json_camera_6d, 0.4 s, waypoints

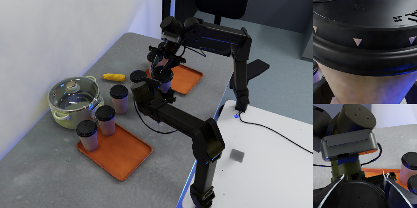R 4 -137 1154, -51 82 -24, -82 -37 44, 44. L 23 -74 1236, 35 -47 81, 93 28 -24, 71. Camera 1111, 0 -70 -72
{"right": {"position": [0.004, -0.137, 1.154], "rotation": [-0.272, -0.425, -0.863, -0.816, -0.374, 0.441], "gripper": 0.044}, "left": {"position": [0.023, -0.074, 1.236], "rotation": [0.111, -0.840, -0.531, 0.929, 0.276, -0.244], "gripper": 0.071}}

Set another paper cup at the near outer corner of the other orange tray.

{"right": {"position": [0.026, -0.170, 1.168], "rotation": [-0.229, -0.434, -0.871, -0.821, -0.395, 0.412], "gripper": 0.088}, "left": {"position": [-0.009, -0.018, 1.247], "rotation": [0.064, -0.896, -0.439, 0.974, 0.152, -0.167], "gripper": 0.031}}
